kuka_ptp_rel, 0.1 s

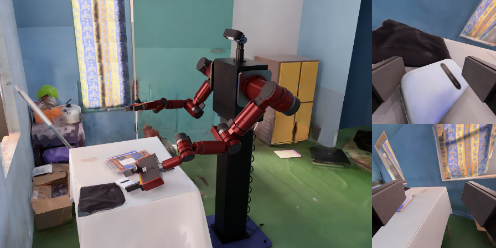R joints 122 -78 62 75 -115 7 -26, 575 -253 153, 88 47 6, 47 -85 -25, 78. L joints -123 -107 76 -72 -9 38 15, 716 384 36, 91 -20 -37, -10 -95 28, 77. Camera 901 1617 740, -32 -88 -34, -94 34 0

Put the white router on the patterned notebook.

R: GRIP(78.0)
L: PTP_REL {A1 0.64, A2 -0.97, A3 -0.03, A4 -1.35, A5 0.90, A6 0.52, A7 -0.09}
L: GRIP(78.0)
